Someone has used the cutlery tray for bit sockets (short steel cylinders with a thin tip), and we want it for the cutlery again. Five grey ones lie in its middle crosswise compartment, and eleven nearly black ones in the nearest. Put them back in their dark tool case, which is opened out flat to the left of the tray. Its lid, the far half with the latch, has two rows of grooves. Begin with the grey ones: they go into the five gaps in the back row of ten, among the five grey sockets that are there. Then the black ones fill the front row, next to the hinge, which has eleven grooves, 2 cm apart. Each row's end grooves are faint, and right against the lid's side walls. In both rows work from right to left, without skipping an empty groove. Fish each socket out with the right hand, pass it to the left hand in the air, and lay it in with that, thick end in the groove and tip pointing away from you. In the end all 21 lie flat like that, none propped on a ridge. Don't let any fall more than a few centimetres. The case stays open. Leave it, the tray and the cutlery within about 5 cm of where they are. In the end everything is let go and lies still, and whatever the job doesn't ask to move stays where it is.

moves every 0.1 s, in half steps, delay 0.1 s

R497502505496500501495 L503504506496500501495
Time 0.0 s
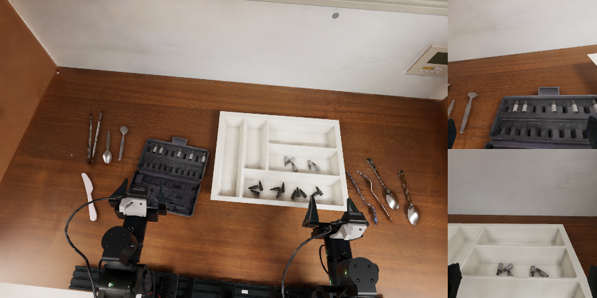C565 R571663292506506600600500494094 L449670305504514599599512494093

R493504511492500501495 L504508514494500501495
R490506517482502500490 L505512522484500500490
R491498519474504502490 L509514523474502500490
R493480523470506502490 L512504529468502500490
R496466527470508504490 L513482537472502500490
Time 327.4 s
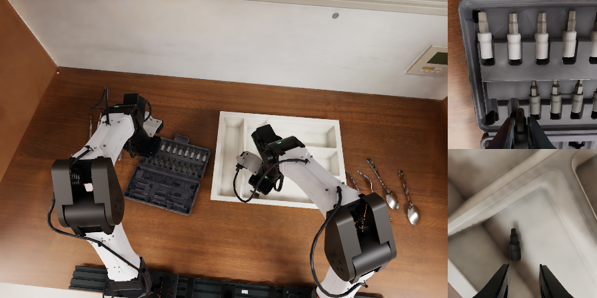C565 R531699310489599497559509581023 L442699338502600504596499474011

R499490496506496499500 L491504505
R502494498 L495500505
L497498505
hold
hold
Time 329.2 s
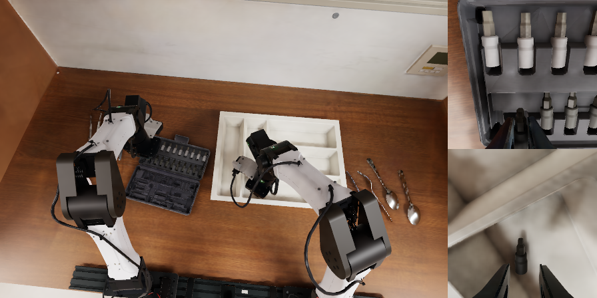C565 R529703309491599496555509583023 L440704339500600501597500474011

R501540492489500495500 L500508498
R501536492489500495500 L500508498
R503536492489502495500 L500508500
R501532494490502497500 L502510498
R501530494492502497500 L501510496
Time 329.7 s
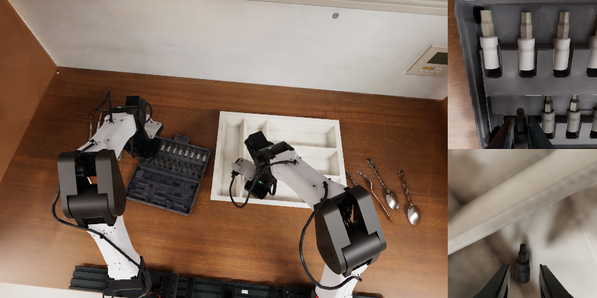C565 R529706308492599493555510583023 L440705339500600500597500474011

R501530494492502497500 L501510496498502500500
R501528496492502497500 L501508496
R503528494492502497500 L501508496
R503526494492502497500 L501506496
R501524494494502497500 L501502496
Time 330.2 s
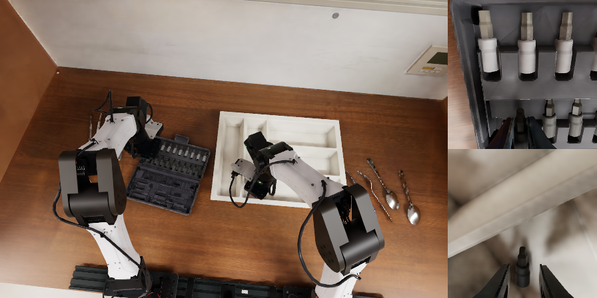C565 R529707308492599493555510583023 L440706339500600500597500474011

R501524494494502497500 L501502496
R503524494492502497500 L501502496
R503520494494502497500 L501502496
R502510498 L501502496
L501502496
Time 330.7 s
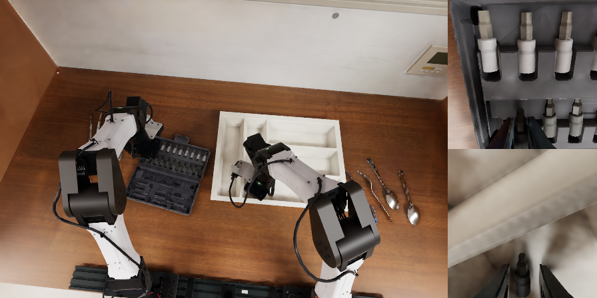C565 R529710308494599491555511583023 L440706339500600500596500474011

L501502496
L501502496
L501502496
hold
hold
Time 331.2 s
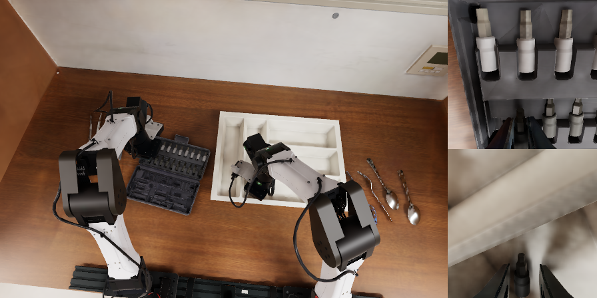C565 R529710308494599491555511583023 L440706339500600500596500474011

hold
hold
R500502502500500500495 L500500500500500500514
R498502502500500500495
R498500500498500502490 L500500500500500500496
R498500498498498502491 L500500500500500500490
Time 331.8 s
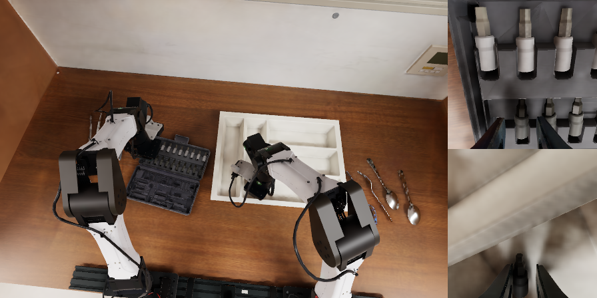C565 R530710308494599491556511582016 L440706339500600499596500474021

R498500498498498502493
R498500498498500502495
R498500498498500502495
R498500498498500502495
R498500498498500502505
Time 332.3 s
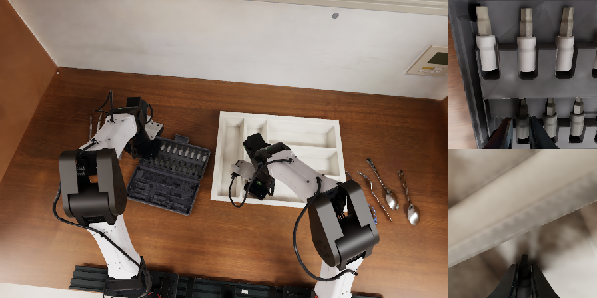C565 R529710308494599491556511582011 L440706339500600499596500474013

hold
hold
hold
hold
hold
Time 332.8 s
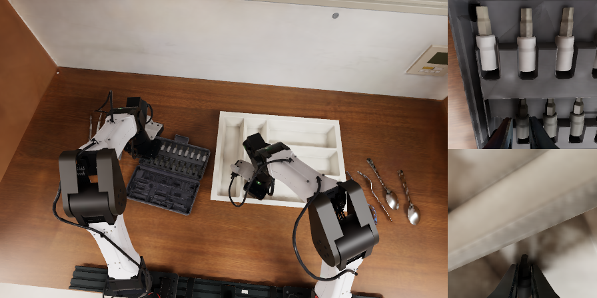C565 R529710308493599490556512582011 L440706339500600499596500474013

R499490504504500501500 L501488504504500499500
R497480506506500503500 L499476506506500501500
R497454510513500504500 L511450507512504498500
R496428513519500507500 L521426507518506496500
R496402513524500511500 L541416503525518489540
R498382514530500512500 L564420497528528482540
R496396515518506516500 L581438489527538476534
R496418515507514519500 L585448490526542472516
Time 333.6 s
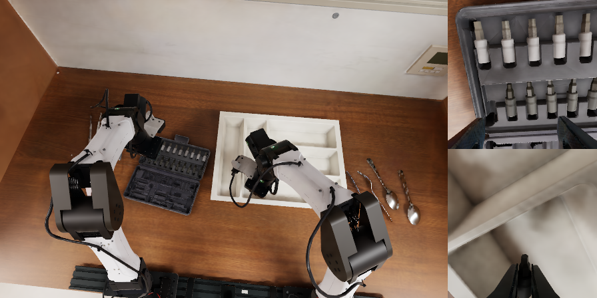C565 R528700309489599497555509583011 L444697338504599510594500466057

R491436525498522527500 L587452486526544470508
R488438534496528531500 L589450486526544470500
R484442534492530533500 L593448485528544470500
R480452531486530534500 L595448485528544470500
R480458529484532534500 L595448483528546470500
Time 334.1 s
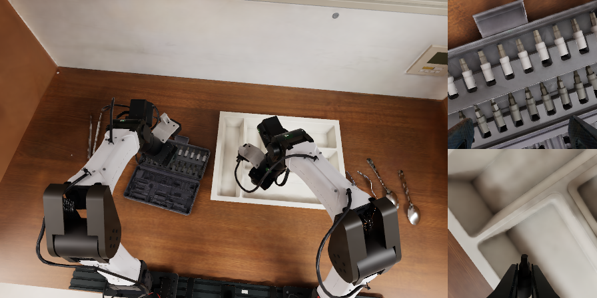C565 R527691312472596493563523574011 L459691336523595522582494443068

R478458529484532534500 L592450481526546470500
R478456529484532534500 L592450479526546470500
R478456531484532534500 L594450477528546470500
R478456531484532534500 L594450477528546468500
R478456531483532535500 L594450475526546468500
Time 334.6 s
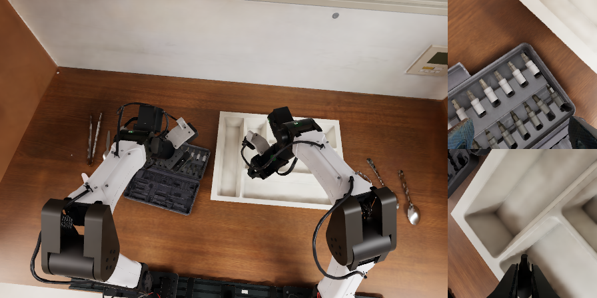C565 R523687317452587489568545557011 L475686333544585528562494422068

R476456530483532535500 L594452475526546468500
R476456530483532535500 L593452473526546468500
R476456530481532535500 L593452471526546468500
R475456536483532535500 L591452471526546468500
R482462529489524526500 L567458475519534477500
